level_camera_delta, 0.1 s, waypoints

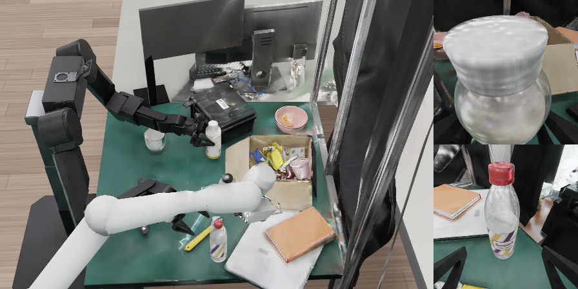R -62 1615 1152, 78 35 -52, -56 0 -83, 91. L -13 1635 1608, 92 34 -19, -20 -1 -98, 64. Camera 1769, 0 72 69, 100 0 0

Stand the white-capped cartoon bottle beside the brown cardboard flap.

R500501499500499500501 L497517500500501500466
